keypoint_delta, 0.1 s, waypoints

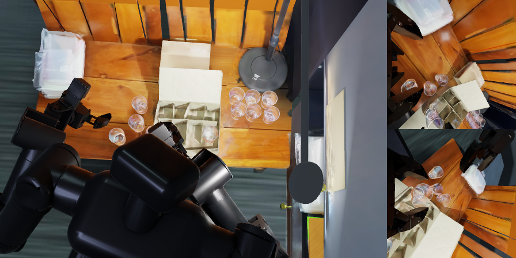R -125 1470 313, -43 71 56, 79 0 61, 48. L -299 1460 407, 36 82 44, 78 0 -63, 82. Camera 1620, 0 98 22, 100 0 0

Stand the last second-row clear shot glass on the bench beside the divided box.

R458510497522500511446500461
